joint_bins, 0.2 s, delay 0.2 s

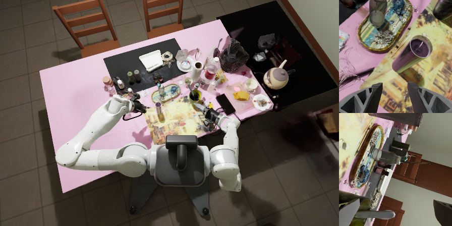R joints -112 -70 105 -119 -82 -59 3, 371 -135 171, 59 77 -24, -8 35 93, 80. L joints 131 -3 -124 -128 -99 54 4, 342 214 193, 31 -43 -84, -52 -82 23, 28. Camera -47 52 1272, 31 0 -95, 3 -100 1

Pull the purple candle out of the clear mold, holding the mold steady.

145 140 95 142 85 171 97 236 140 172 119 126 91 100 161 42
